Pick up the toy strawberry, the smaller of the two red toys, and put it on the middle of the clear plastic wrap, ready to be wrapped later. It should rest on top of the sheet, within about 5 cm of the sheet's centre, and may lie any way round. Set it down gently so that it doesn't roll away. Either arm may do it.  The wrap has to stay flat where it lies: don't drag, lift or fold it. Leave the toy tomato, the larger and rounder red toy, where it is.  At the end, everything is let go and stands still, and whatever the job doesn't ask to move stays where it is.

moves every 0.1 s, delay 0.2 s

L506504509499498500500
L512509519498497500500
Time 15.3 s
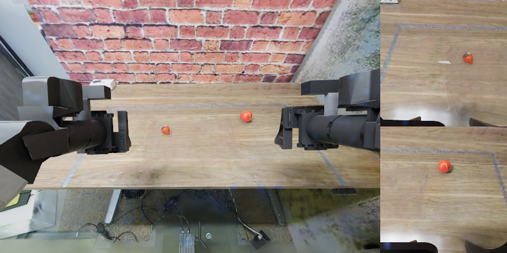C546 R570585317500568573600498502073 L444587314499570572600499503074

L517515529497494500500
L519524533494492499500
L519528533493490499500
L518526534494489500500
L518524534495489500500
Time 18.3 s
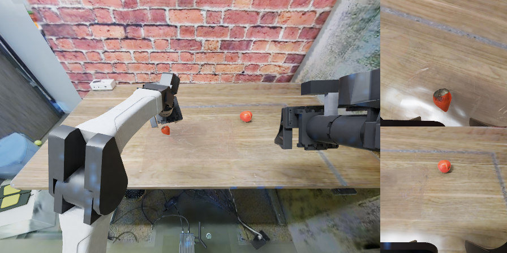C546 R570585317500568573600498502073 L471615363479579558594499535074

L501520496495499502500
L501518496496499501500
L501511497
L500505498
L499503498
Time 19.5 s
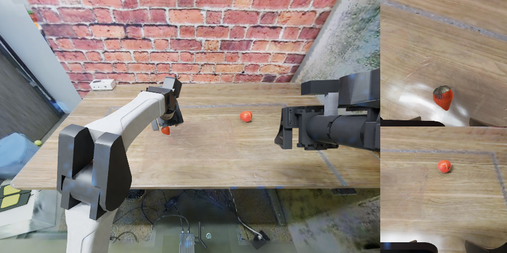C546 R570584317500568573600498502073 L472620361478581554593502536074

hold
L496508505
L493517510
L493518508
L493524506497501501500
L490523508497501501500
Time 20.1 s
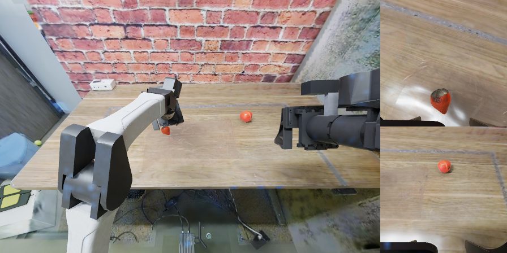C546 R570584317500568573600498502073 L472621364478580556593500536074

L489520510
L489515510
L491509511
L493505512
L494503513
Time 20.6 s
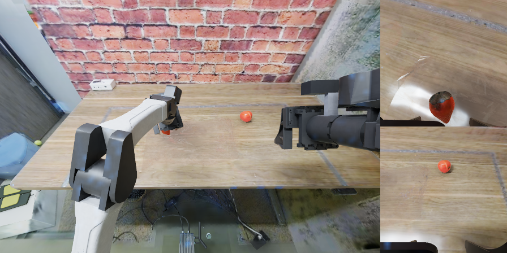C546 R570584317500568573600498502073 L470630365477581553593503536074

L494502514
L494500515503501498500
L494498515503501498500
L495496512502501498495
L496495511502501498495
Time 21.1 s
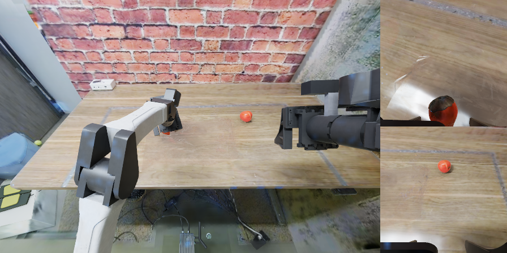C546 R570584317500568573600498502073 L469634366476582553593504536074

L497494510502501498489
L497493509502501498489
L497494509502501498489
L497494509502501498489
L497495507502501499489
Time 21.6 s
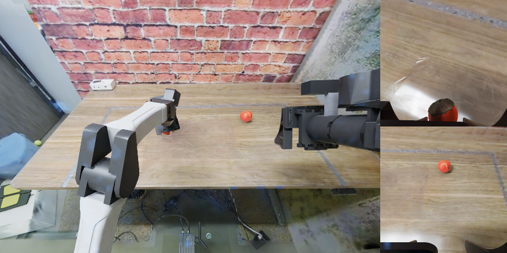C546 R570584317500568573600498502073 L469634367477581553593503536055

L498497504501501499489
L500499502500501500489
L501499501500501500489
L501500500500500500489
L500500499500500500495
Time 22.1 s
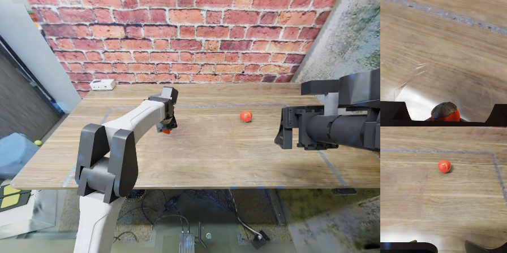C546 R570584317500568573600498502073 L468632369478581555594502535037

L500500499500500500495
L500500499500500500495
L500500499500500500505
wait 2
L500491499500501500500
L500481499500502500500
L505469498500507500500
L510457501502510500500
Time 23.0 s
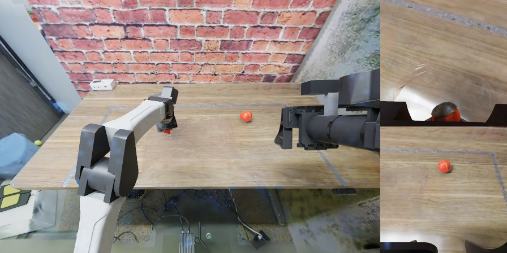C546 R570584317500568573600498502073 L468633368478582553594503535036

L521457500503513499500
L531461497504515499500
L539467493504515499500
L547469489504517499500
L550469488504517498500
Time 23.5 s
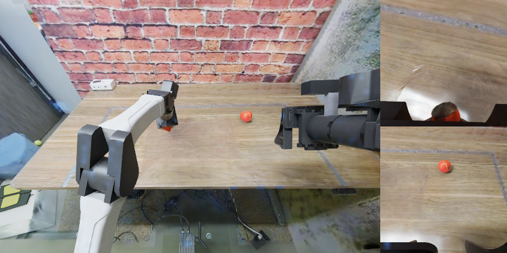C546 R570584317499568573600498502073 L472627368484583554597504523036

L547470488504516498500
L543475488505515498500
L540479489505514498500
L529480490504511498500
L521489490502510499500
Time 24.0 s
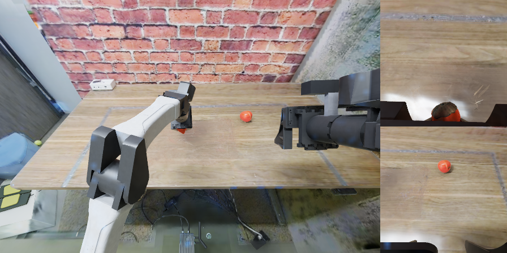C546 R570584317499568573600498502073 L490626365497582557600502503036

L516495492503509499500
L514497493503509499500
L513493491502508500500
L512490492502506499500
L509489495503505499500
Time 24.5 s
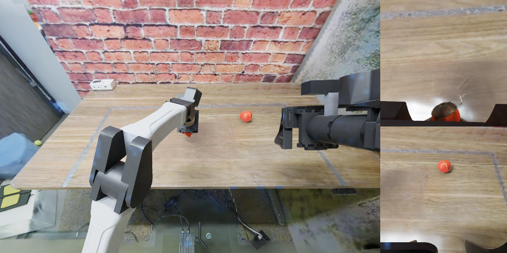C546 R570584317499568573600498502073 L495631363502582557600502494036

L507490495502504499500
L505490495502503499500
L505491496502503499500
L505494494502502499500
L505495493
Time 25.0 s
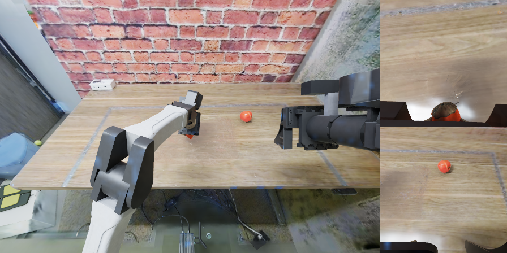C546 R570584317499568573600498502073 L496633363504582558599502490036

L504495492
L504495492
L504495492
L504495492
L504495492
L504495493
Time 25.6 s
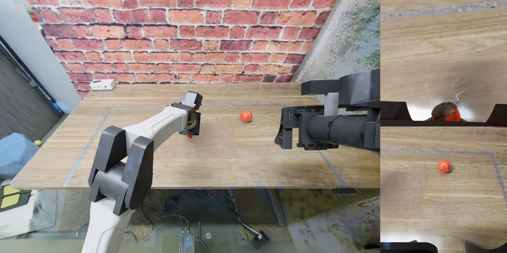C546 R570584317499568573600498502073 L496633364505581559599502490036

L504495495
L503495497
L502495499
L500495500
L500496501
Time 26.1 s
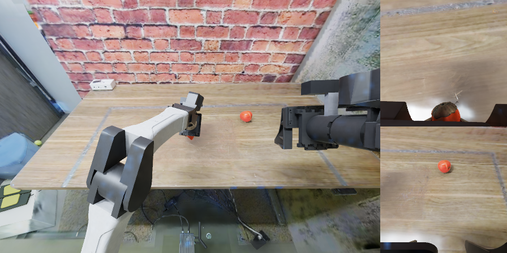C546 R570584317499568573600498502073 L497633362505581558599502488036

L499496501
L499496502
L499496502
L499497502
L499497502
L500497502
L499497502
L499498502
L500498501
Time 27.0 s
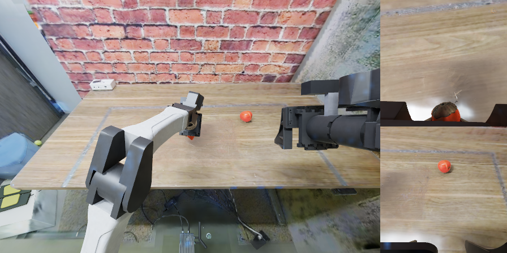C546 R570584317499568573600498502073 L498632361506581558599501488036

L500498501
L500498501
hold
hold
hold
L500499501500500500538
L500500501500500500538
L500500501500500500526
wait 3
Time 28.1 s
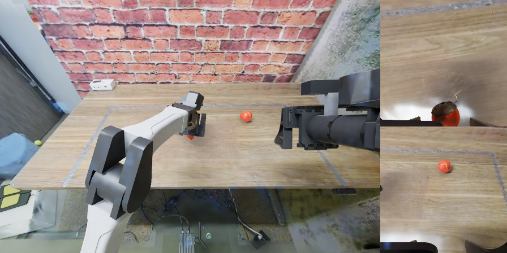C546 R570584317499568573600498502073 L498632361506581558599501488075

hold
L500492498
L499485493
L498473487
L499462483
L499457478
L499461473
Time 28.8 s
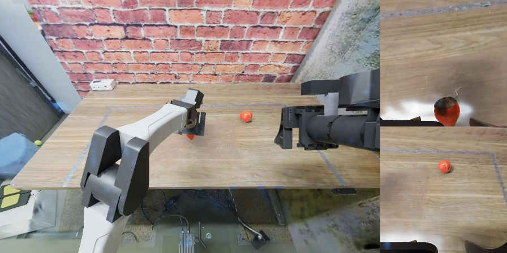C546 R570584317499568573600498502073 L497624359506581558599501488074

L499473474
L499482476
L498498483497499501500
L498508489497499502500
L498514492496499502500
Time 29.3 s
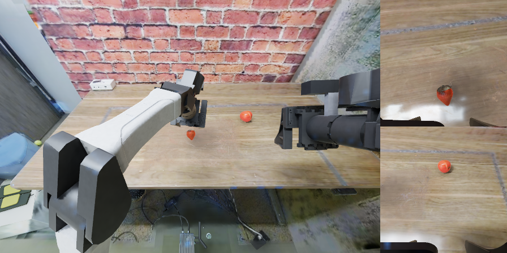C546 R570584317499568573600498502073 L497606352508579561599500486074

L498516493496499502500
L498515494496499502500
L499515494496499502500
L499513495497499502500
L500511496
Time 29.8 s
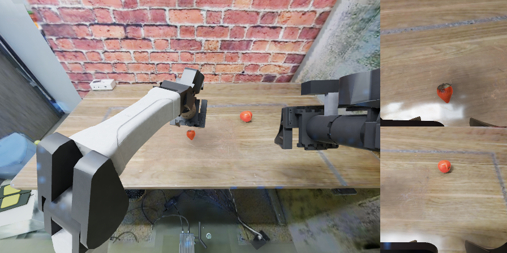C546 R570584317499568573600498502073 L496607351508580560599500486074

L500508498
L499504501
L499503501
L499503501
L499503501
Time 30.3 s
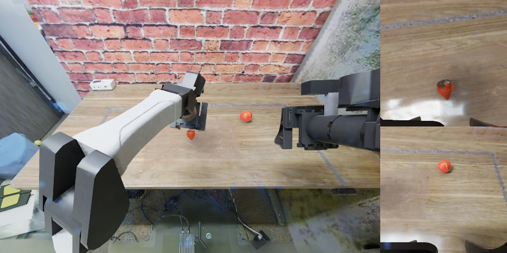C546 R570584317499568573600498502073 L496609350507581558599501487074

L500503501
L500503501
L500503501
L500503501
L500503501
L500503501
L500503501
L500503501
L500502501
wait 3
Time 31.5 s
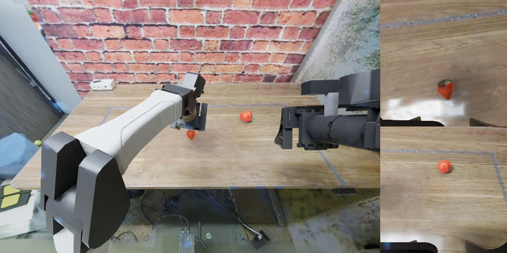C546 R570584317499568573600498502073 L496610350506581558599502487074

hold
hold
hold
hold
hold
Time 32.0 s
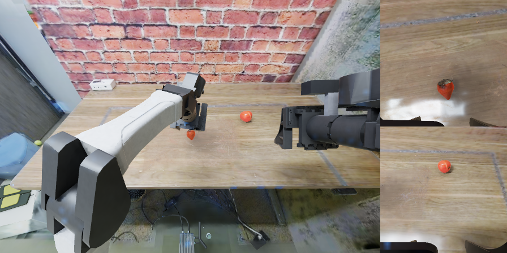C546 R570584317499568573600498502073 L496610350506581558599502487074

hold
hold
hold
hold
hold
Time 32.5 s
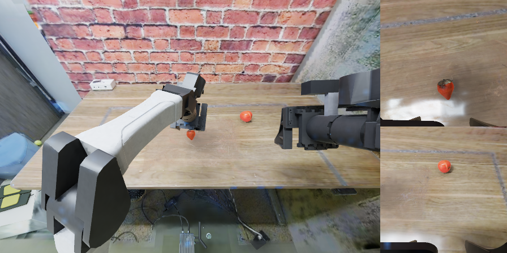C546 R570584317499568573600498502073 L496610350506581558599502487074

hold
hold
hold
hold
hold
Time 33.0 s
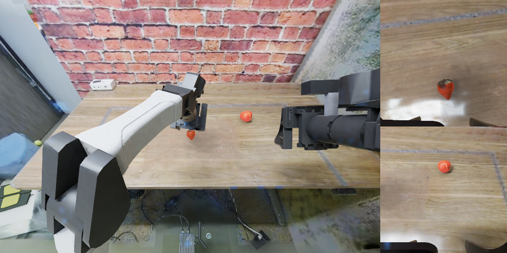C546 R570584317499568573600498502073 L496610350506581558599502487074

done
